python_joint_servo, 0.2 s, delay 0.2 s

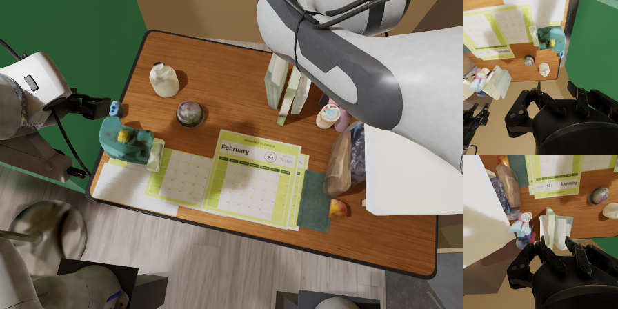R joints 22 3 -4 -114 -6 122 33, 562 -127 284, 10 -4 -99, 21 98 -2, 55. L joints -53 -79 50 -166 67 120 -37, 390 284 303, 53 -10 -84, 19 98 0, 70. Camera 128 -28 856, 31 4 -95, 13 -99 0
right.servo_j([0.393, 0.058, -0.067, -1.992, -0.102, 2.127, 0.574])
right.gripper.move(0.055)
left.servo_j([-0.924, -1.374, 0.877, -2.892, 1.174, 2.099, -0.651])
left.gripper.move(0.070)

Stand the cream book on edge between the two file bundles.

right.servo_j([0.386, 0.064, -0.062, -1.990, -0.096, 2.129, 0.572])
